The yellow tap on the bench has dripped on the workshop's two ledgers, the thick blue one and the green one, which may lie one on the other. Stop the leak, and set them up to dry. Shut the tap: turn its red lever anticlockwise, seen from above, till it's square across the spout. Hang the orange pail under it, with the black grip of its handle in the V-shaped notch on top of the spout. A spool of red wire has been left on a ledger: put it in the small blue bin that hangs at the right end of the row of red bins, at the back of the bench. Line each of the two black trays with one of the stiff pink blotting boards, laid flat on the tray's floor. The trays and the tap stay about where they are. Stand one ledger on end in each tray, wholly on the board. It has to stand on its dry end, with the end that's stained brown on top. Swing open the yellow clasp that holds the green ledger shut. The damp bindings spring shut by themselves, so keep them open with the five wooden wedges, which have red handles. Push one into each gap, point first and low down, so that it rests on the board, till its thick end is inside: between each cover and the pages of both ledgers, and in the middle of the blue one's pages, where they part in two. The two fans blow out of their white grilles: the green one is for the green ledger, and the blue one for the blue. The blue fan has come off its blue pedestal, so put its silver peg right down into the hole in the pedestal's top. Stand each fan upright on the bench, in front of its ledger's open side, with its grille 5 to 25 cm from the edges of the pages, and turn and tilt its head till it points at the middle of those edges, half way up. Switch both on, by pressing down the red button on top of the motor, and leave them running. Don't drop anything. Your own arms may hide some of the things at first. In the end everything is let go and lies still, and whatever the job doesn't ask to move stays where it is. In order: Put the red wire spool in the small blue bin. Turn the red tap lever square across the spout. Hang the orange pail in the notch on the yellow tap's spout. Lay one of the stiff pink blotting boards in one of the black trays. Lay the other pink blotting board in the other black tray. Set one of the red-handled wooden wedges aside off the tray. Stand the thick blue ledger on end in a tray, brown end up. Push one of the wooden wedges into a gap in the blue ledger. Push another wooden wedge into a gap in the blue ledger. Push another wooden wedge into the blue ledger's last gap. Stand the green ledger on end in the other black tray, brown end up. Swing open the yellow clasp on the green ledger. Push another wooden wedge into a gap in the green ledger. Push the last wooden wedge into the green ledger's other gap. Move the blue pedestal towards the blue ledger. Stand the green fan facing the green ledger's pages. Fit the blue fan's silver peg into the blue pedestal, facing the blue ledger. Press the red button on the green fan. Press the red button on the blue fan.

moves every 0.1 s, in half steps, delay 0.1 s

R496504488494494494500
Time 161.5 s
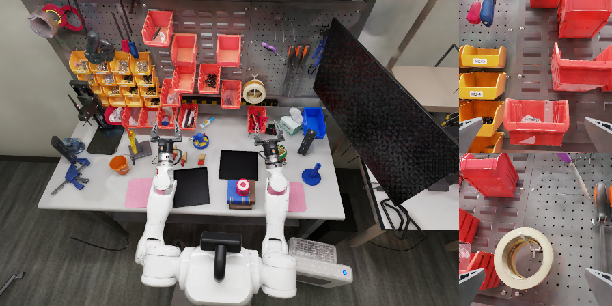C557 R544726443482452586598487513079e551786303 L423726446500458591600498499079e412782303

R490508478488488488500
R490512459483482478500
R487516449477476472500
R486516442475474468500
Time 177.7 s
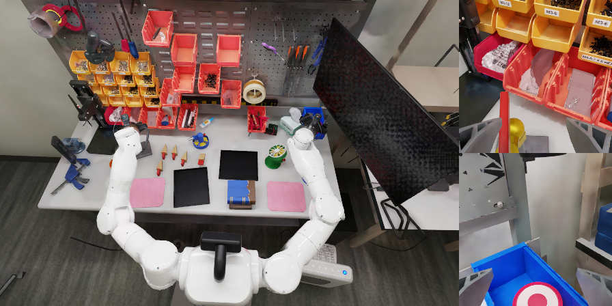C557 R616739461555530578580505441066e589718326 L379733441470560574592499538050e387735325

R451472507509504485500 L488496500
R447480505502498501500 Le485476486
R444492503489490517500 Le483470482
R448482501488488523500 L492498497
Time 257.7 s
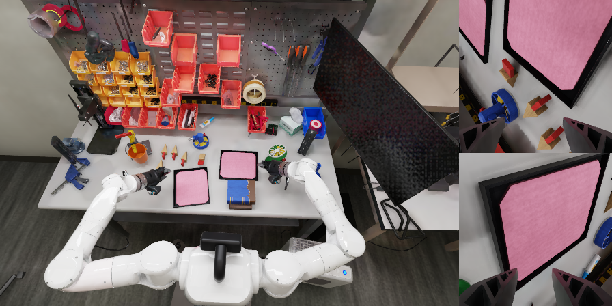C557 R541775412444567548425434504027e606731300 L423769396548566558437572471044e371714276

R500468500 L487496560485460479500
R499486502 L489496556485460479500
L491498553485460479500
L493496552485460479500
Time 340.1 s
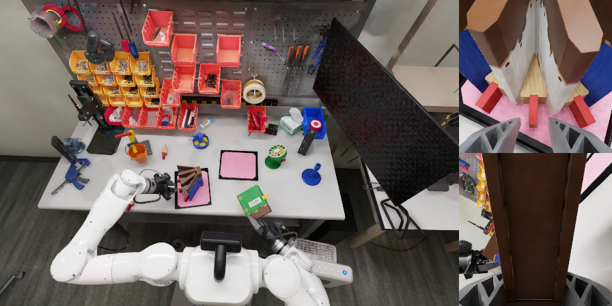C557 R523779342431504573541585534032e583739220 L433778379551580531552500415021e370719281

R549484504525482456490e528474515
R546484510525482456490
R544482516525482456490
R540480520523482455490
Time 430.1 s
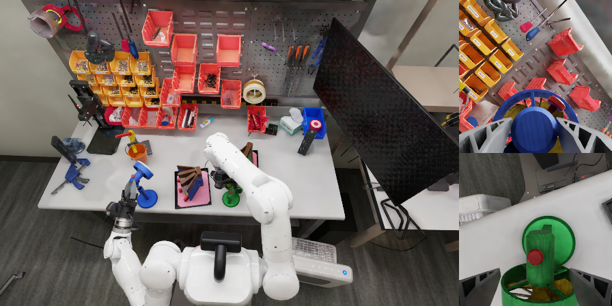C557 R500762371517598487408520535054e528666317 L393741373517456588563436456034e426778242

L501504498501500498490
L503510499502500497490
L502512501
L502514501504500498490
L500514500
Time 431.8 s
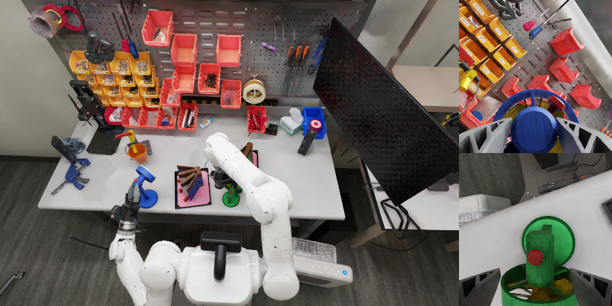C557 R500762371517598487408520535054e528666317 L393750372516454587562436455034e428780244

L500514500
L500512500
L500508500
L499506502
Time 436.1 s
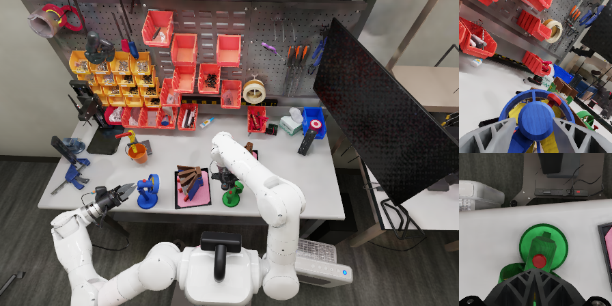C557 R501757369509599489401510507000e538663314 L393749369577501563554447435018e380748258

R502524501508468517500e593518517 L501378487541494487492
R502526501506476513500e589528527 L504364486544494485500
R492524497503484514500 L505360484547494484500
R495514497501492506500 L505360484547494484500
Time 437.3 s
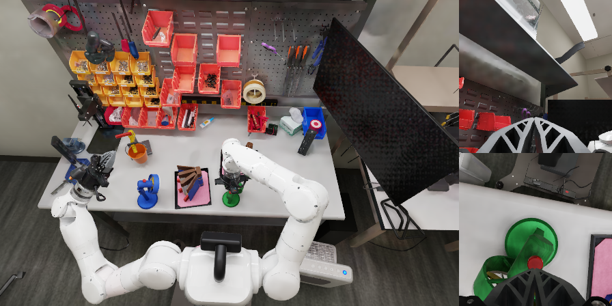C557 R501762369499600495401499485000e557668318 L401676370570445546553496415000e379754272

R497502498 L592496564475516536500
L581518559471514539500
L573528552470512540500
L559540541470512540500
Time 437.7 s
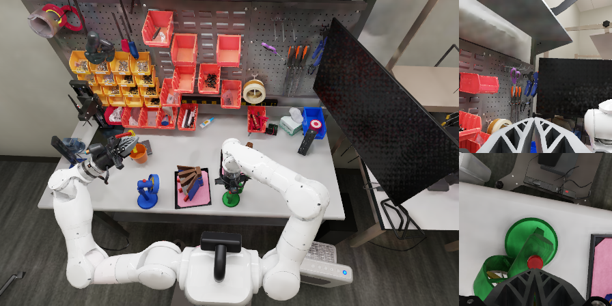C557 R501762369499600495401498485000e559670320 L419676382585474546546494411000e372736283

L552544530472512541500
L538552519475508544500
Re511508505 L530556509477508545500
Re511508505 L520558498480508544500
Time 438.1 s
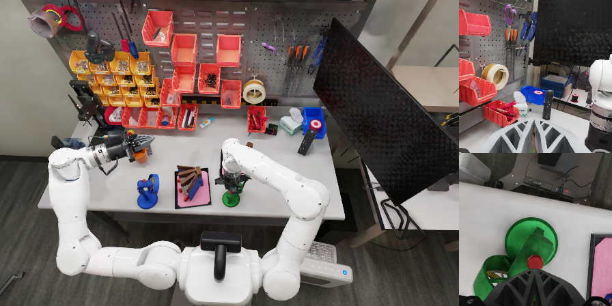C557 R501762370499600495401498486000e559671320 L428687388590511542543490410000e371720291

L516560493480508544500
L511558490481506542500
L509554489484506542500
L505546489485506535500
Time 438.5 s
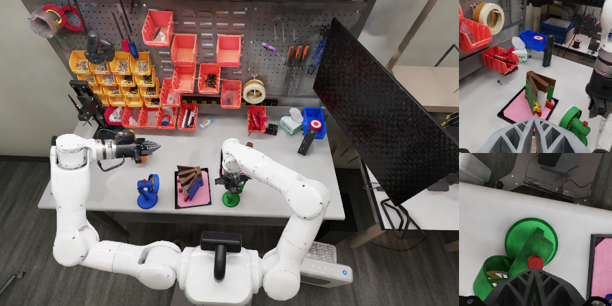C557 R501762369499600495401498485000e560671321 L430701387583544534542490410000e373708295

L502542489488506530500
L493542489488504530500
L488542488487504532500
L482550484487506537500
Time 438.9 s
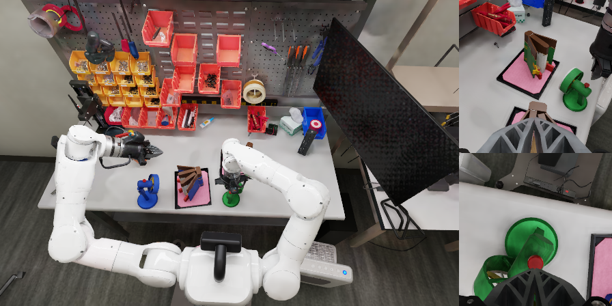C557 R501762369499600495401498485000e560672321 L430710386572565526541492409000e377694295

L473558483485506540500
L463564477484506544500
L452568475484506549500
L446570469484510549500
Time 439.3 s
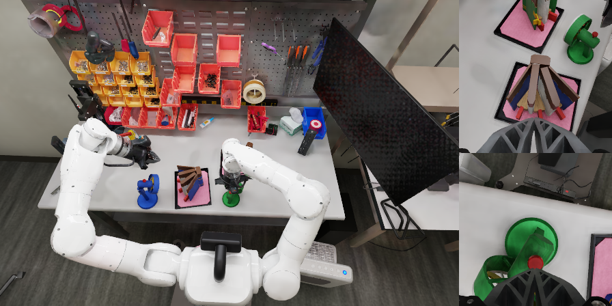C557 R501762369499600495401498485000e560672321 L423721383550585517538496408000e388675293

L440572468484510549500
L440568468486510545500
L444562468488510542500e547462501
L459548475490508531500e547464501
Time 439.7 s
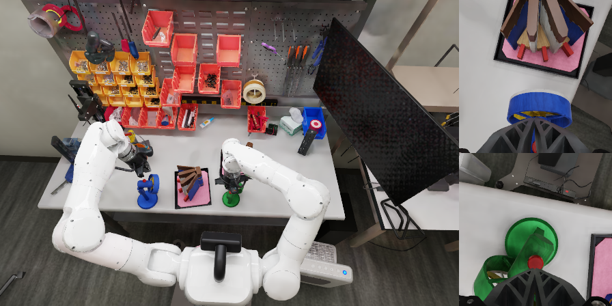C557 R501762369499600495401498485000e560672321 L412733378523597508534500406000e395668294

L470534477491504523500
L485518486495502511500
L500508493
L502502497
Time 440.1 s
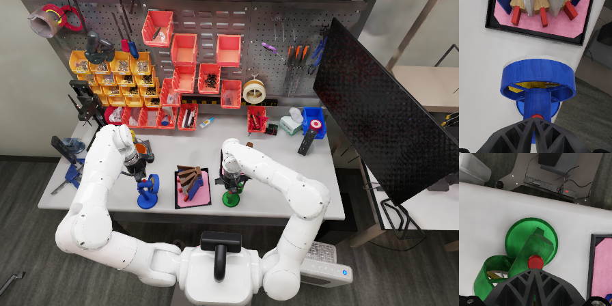C557 R501762369499600495401498485000e560672321 L405740375506600503530501405000e402663294

L504500498
L504500498
L504500498
L504502498
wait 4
R500514500 L495514497499502502500
R499530497 L491530495498502503500
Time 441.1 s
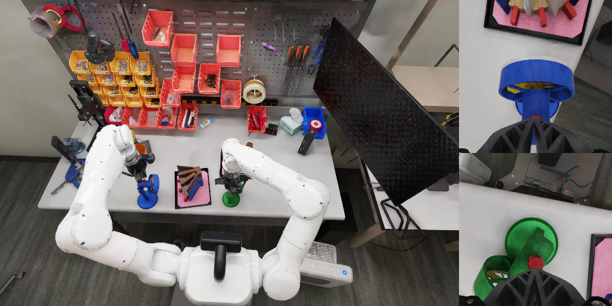C557 R501762369499600495401498485000e560672321 L405740374506600502530501405000e402663294

R499534494 L490532494496502502500
R500528496501500503500 L490528494e516492505
R501522498e513516510 L490520496e520488503
R499518497 L487516494
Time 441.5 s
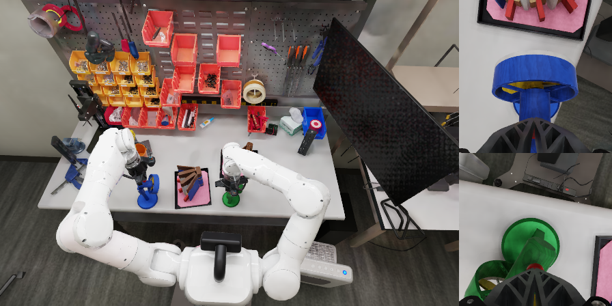C557 R501768369498600496401498486000e562674322 L404746374505600501529500404000e403663295

R497514498 L490514496
R497514498 L492514497
R499510497 L495510497e509494501
R499504497 L497504498e511494502
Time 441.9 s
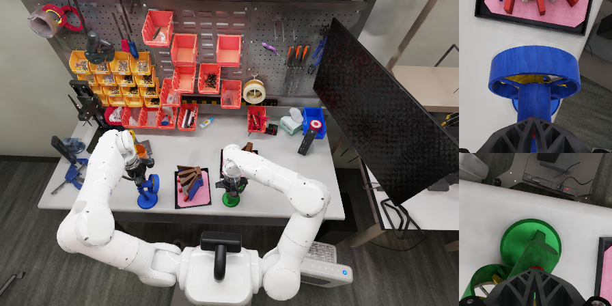C557 R501770369498600496401497486000e563676324 L402748373504600501529500404000e403662295

R500482500 L506486501
R500464500 L516470505
R500446504500500500540 L518452509501500503540
R498440503500500500540 L515446509501500503540
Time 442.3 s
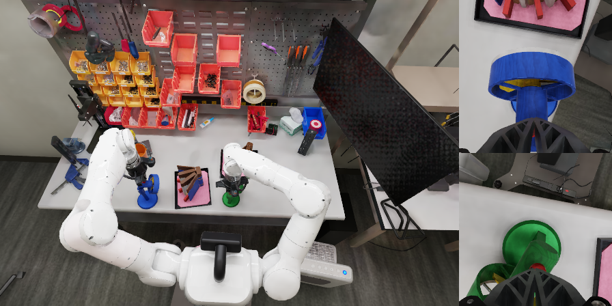C557 R502767369498600495401497485005e563674322 L404745373504600500529499404005e407660295

R497444505503500499540 L509448508502500501540
R496450502503500499540 L501452506503500499540e531484500
R497470501500500500536 L500472504503500499535e526488500
R496488502500500500521 L493490503501498503520
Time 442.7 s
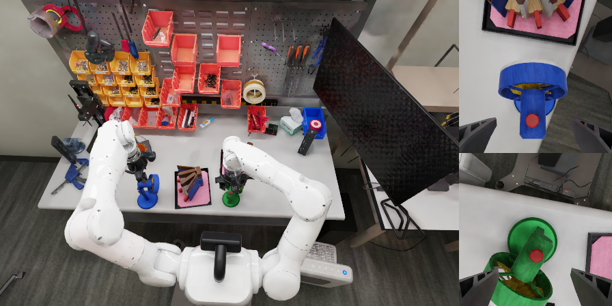C557 R502757369499600496401498486064e561671319 L406735374504600501528499404065e411658295

R497498501500500500507 L496500500500500500506
hold
hold
hold
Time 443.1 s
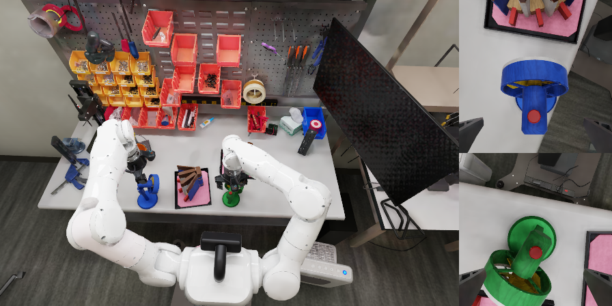C557 R501756369499600496401498486077e561670319 L406735374503600501529500404077e412657295

hold
hold
hold
hold
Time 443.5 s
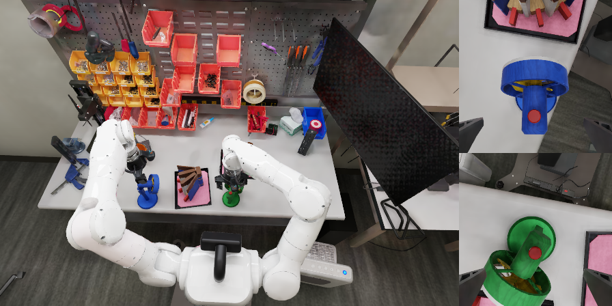C557 R501756369499600496401498486077e561670319 L406735374504600501529500404077e412657295

hold
hold
hold
hold
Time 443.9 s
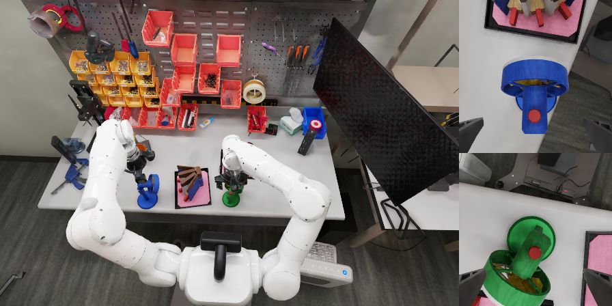C557 R501756369498600496401498486077e561670319 L406735374504600501529500404077e412657295

hold
hold
hold
hold
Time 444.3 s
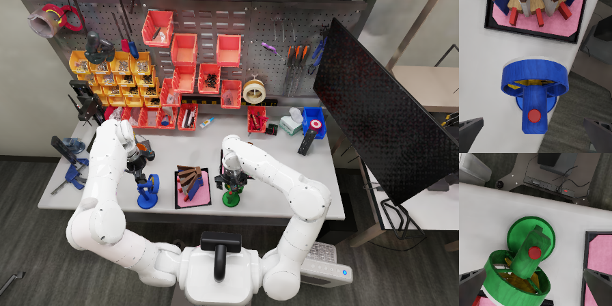C557 R501756369498600496401498486077e561670319 L406735374504600501529500404077e412657295

hold
hold
hold
hold
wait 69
done
